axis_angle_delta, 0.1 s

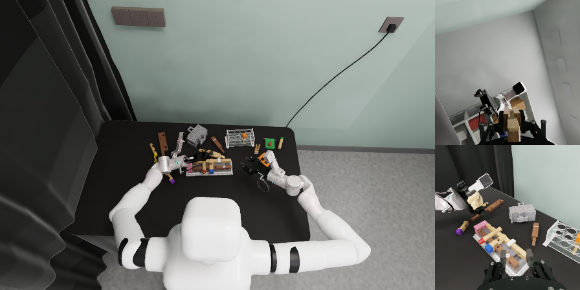R 466 -159 208, 57 78 -25, 80 -60 -4, 32. L 483 10 241, 11 -92 37, -27 33 90, 23. Camera -137 -11 1309, 53 0 -85, 3 -100 3

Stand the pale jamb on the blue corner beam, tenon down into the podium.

right position: -0.7 -1.2 -1.5; rotation: -0.32 0.38 -0.87 4.9; gripper: 3.3
left position: 0.4 0.1 -0.3; rotation: 0.72 -0.65 -0.25 5.4; gripper: 0.0
